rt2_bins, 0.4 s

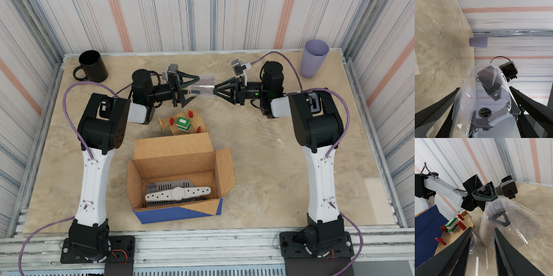R 467 -40 130, 6 100 -3, 86 -6 -50, 33. L 501 26 111, 22 -98 -1, 2 -1 100, 71. Camera -169 -2 936, 50 0 -87, -2 -100 -1

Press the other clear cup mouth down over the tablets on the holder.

0 128 118 128 128 128 128 159 128 128 128 128 128 128 114
